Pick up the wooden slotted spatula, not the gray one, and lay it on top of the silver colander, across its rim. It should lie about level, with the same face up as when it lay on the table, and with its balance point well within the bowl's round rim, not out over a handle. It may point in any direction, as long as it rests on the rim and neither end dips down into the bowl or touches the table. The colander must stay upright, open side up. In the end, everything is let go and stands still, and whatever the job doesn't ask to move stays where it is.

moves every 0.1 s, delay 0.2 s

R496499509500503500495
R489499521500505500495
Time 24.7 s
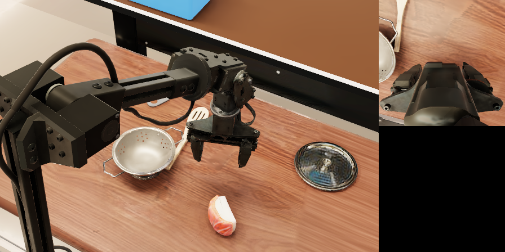C547 R512644369499600501401499517057

R485497531500506500493
R481498537500504501495
R484500531500502501500
R483501531499502500495
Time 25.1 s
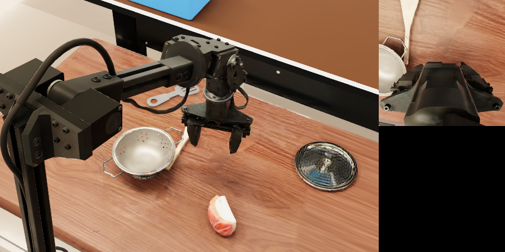C547 R510642376500600502403499526050

R481502534499504500495
R482504530
R486514522499501501500
R490520515499504501500
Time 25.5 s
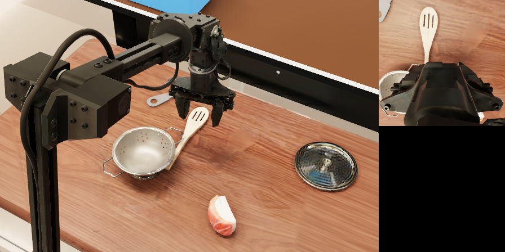C547 R505641388500600501405500532044

R491522512499503501500
R492518512500501500500
R494512510
R495510507501501500500
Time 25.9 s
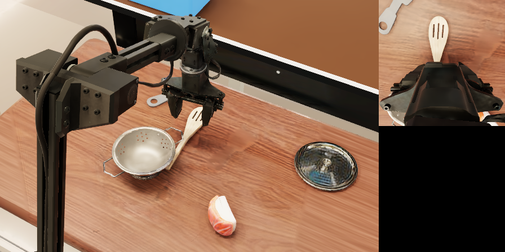C547 R502647392499600499407500536044

R496510506501502500500
R496511504501502500500
R496512503500502500500
R496511503
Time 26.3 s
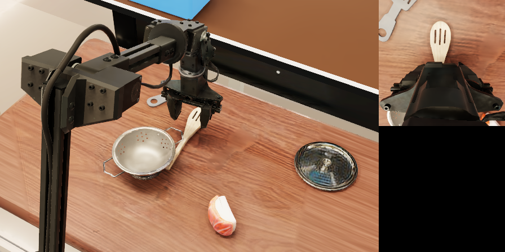C547 R502650393500600499408500538044

R495512503500501500500
R495510503
R495508502
R495506502
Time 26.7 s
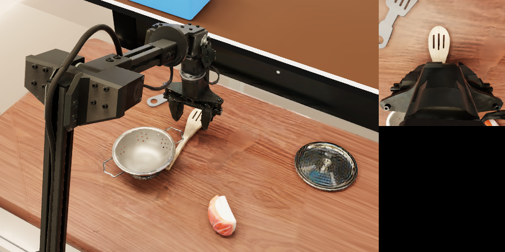C547 R502652395501600501409500541044

R495505502
R495505503
R495505502
R495505502
R496503501
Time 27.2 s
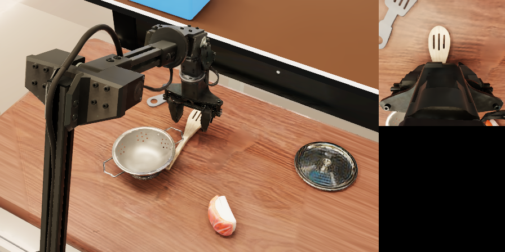C547 R502653395501600501409501541044

R498502501
R498502501
R499501500
hold
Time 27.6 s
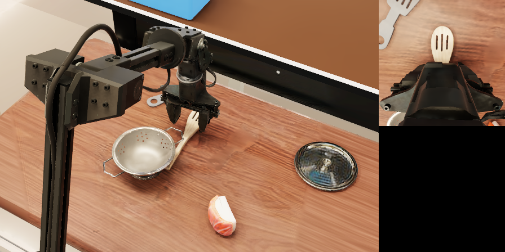C547 R501654395501600500409501541044

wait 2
R500503500
R500506499
R499505500500501501500
R499506500
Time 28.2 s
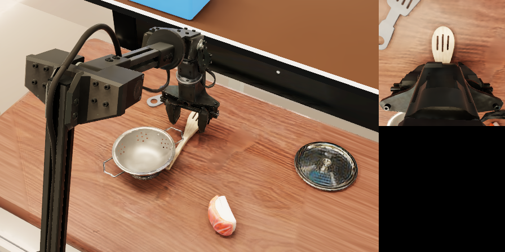C547 R501654395501600501409501540044

R500508499
R500507499
R499506499
R500506500
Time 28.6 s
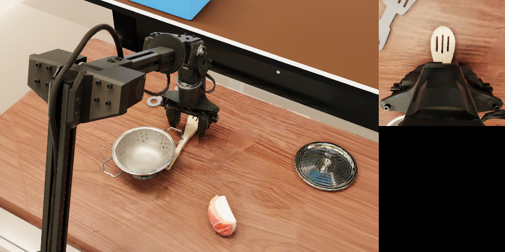C547 R501657395501600500409501541044

R500507500
R500507500
R500506500
R500500500
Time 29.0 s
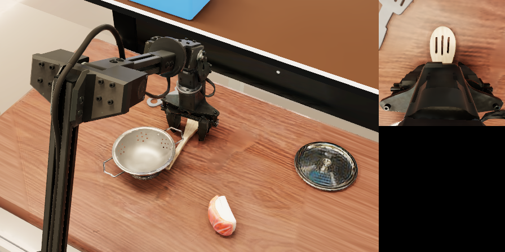C547 R501659395501600500409501541044

R500500500
R500502499
hold
R500501500
R500499500
R500500499500500500494
R500500500500500500494
R500501499500500500488
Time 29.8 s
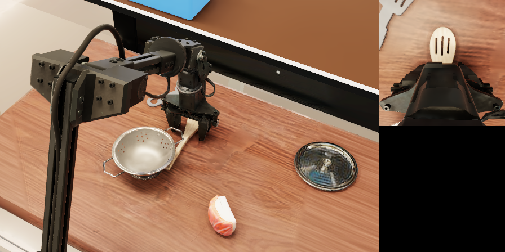C547 R501659395501600501409501541043

R500501499499500500488
R501500499499500500488
R500500500500500501488
R500500500500500500488
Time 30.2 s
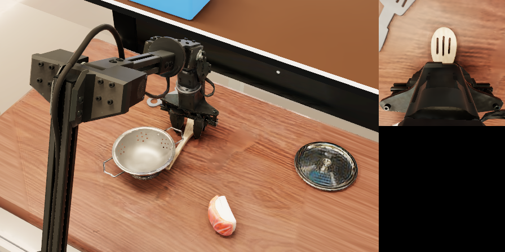C547 R501659395501600501409501541028

R500500499500500500488
R500501499500500500494
R500500500500500500494
R499500500500500500494
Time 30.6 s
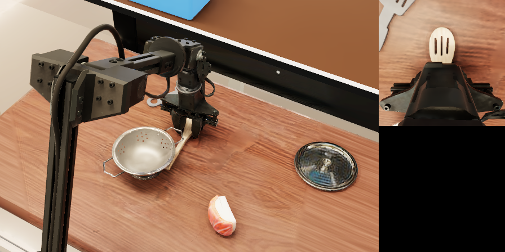C547 R501659395501600501409501541023

R500500499500500500504
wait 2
R506499496
R513497494
R520492490
R528486485
R523477485
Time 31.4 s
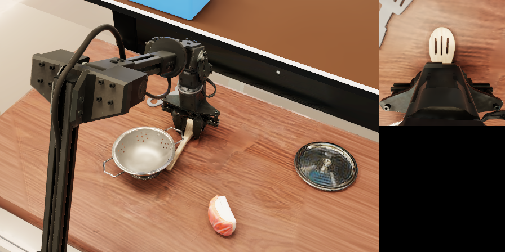C547 R502659394501600501408501540024

R514467489
R499466492
R488468493
R478473493
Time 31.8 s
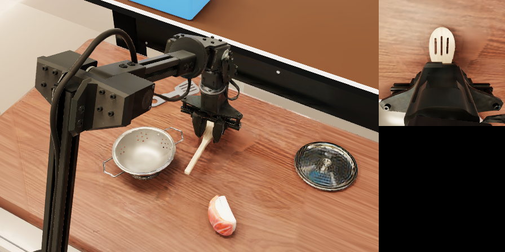C547 R509652388499600499409500542024

R472480492
R467488492499499500500
R468492492
R479495495
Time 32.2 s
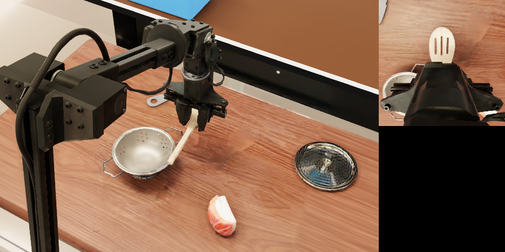C547 R501643385500600501409500542024

R484498496
R485500496
R484500496
R487499499
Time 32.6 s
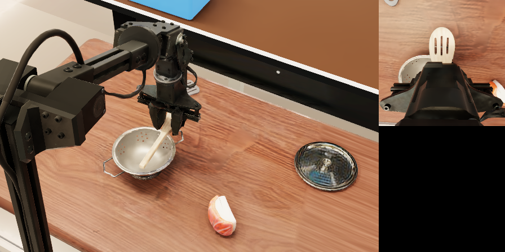C547 R492643382499600498409500542024

R491499499
R494500499
R494500500
R494501500
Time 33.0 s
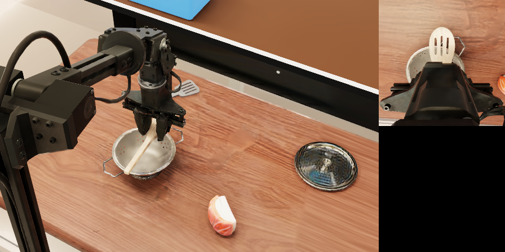C547 R488643380499600498409500542024

R493500500
R493500499
R496499500
R499498502
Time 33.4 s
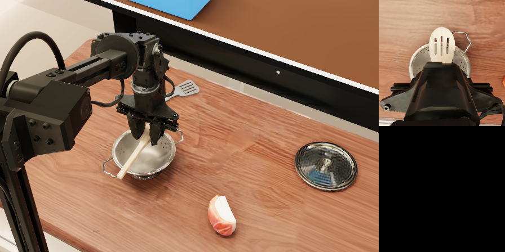C547 R485645379499600498409500542024

R501497502
R501497502
R500497502
R500498503
R500498502
hold
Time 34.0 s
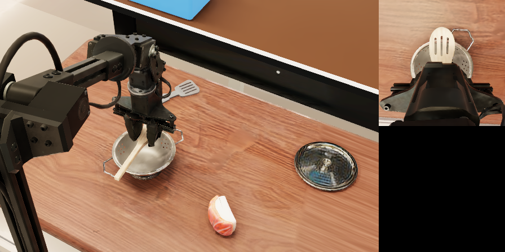C547 R484645379499600498409500542024

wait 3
R501504501
R501508501
R500509500
R500510499
R500511498499500500500
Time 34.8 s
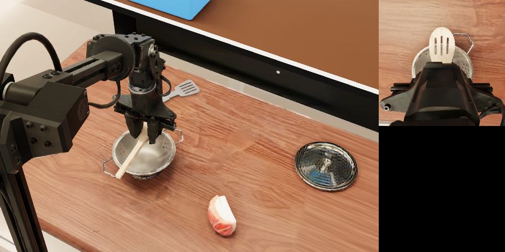C547 R485645380500600501409500542024

R500508498
R500506498
R500507499
R499507499
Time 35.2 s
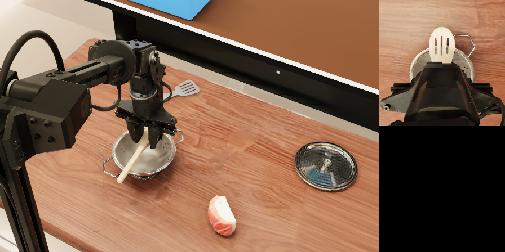C547 R485648380501600502409500542024

R499505498
R499503498
R500503498
R500503498
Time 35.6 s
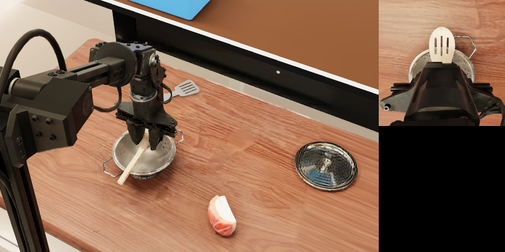C547 R485649380501600501409500542024

R499503498
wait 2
R500501499500500500517
R500501499500500500517
R500500499500500500512
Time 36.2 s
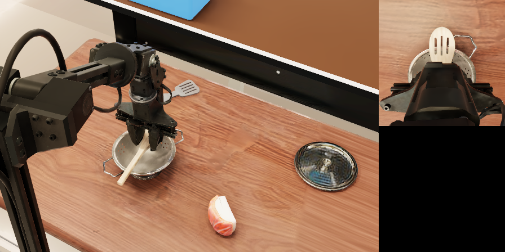C547 R485649380501600501409500542026

R500499501
hold
hold
hold
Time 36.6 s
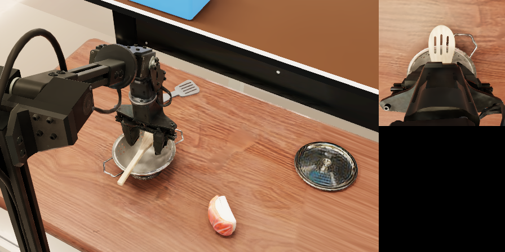C547 R485650380500600500409500542040

R500491501
R500483502
R499474507
R499466513
R498471516
R498479516
R498490509
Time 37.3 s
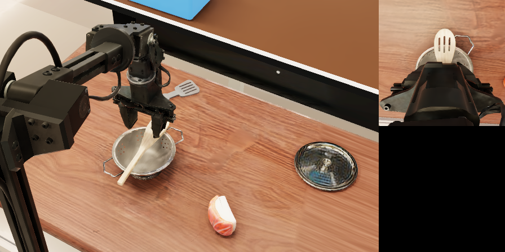C547 R484641382500600500409500542040

R499497502
hold
hold
hold
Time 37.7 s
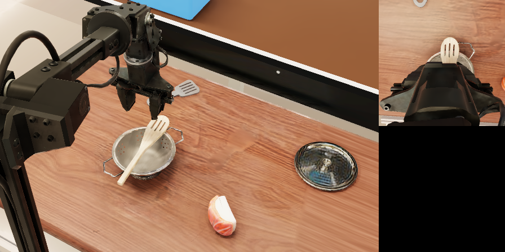C547 R484637386501600502409500541040

hold
hold
hold
hold
hold
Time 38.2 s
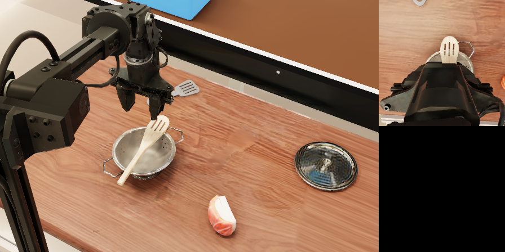C547 R484637385500600501409500542040

hold
hold
hold
hold
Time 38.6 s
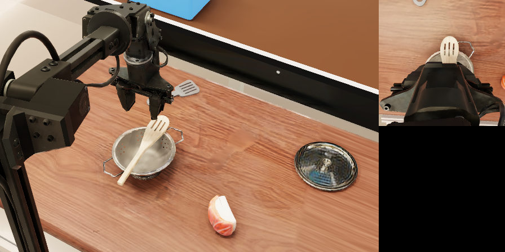C547 R484636385500600501409500542040

hold
hold
hold
hold
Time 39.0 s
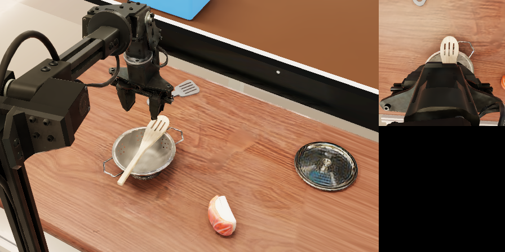C547 R484636385500600501409500542040

done
